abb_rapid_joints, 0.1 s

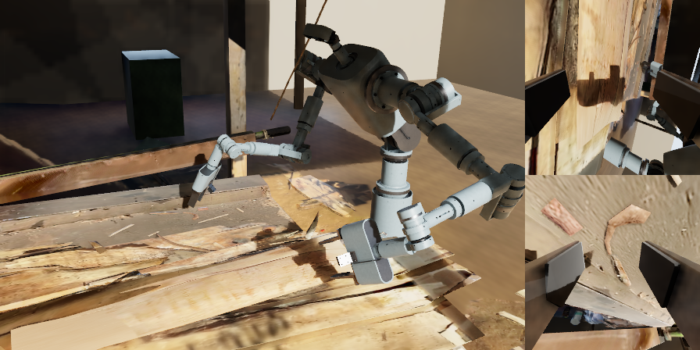R joints 161 -107 67 71 -26 -95 60, 576 -292 68, 34 -30 -89, 62 79 -3, 57. L joints -107 -23 73 -85 -130 79 5, 408 586 222, 27 -82 -50, 16 -47 87, 88. Camera 1007 1670 906, -33 -88 -34, -94 35 0
T_ROB_R: MoveAbsJ [161.5,-106.8,66.8,71.1,-26.5,-95.5,60.3], vmax, fine, tool0;
T_ROB_R: g_MoveTo 57.2;
T_ROB_L: MoveAbsJ [-106.9,-23.4,73.1,-84.7,-130.2,79.2,4.6], vmax, fine, tool0;
T_ROB_L: g_MoveTo 87.8;

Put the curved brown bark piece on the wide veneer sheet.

T_ROB_R: MoveAbsJ [164.1,-106.7,70.0,69.9,-24.0,-97.0,63.1], vmax, fine, tool0;
T_ROB_R: g_MoveTo 55.5;
T_ROB_L: g_MoveTo 88.0;
